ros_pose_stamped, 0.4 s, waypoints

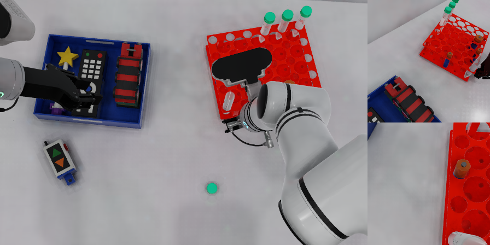R 424 -85 22, 19 5 -98, 27 -96 0, 8. L 426 187 212, 16 -58 -80, -76 -59 27, 32. Camera 172 31 932, 27 0 -96, 0 -100 0
right_pose: {position: {x: 0.4240, y: -0.0855, z: 0.0221}, orientation: {x: -0.986, y: -0.138, z: -0.098, w: 0.013}}
right_gripper: {position: 0.0075}
left_pose: {position: {x: 0.4259, y: 0.1867, z: 0.2119}, orientation: {x: 0.870, y: -0.380, z: 0.199, w: 0.244}}
left_gripper: {position: 0.0319}

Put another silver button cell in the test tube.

right_pose: {position: {x: 0.4025, y: -0.1350, z: 0.0862}, orientation: {x: -0.914, y: -0.402, z: -0.052, w: 0.012}}
right_gripper: {position: 0.0000}
left_pose: {position: {x: 0.4159, y: 0.1735, z: 0.1994}, orientation: {x: 0.854, y: -0.414, z: 0.175, w: 0.263}}
left_gripper: {position: 0.0318}
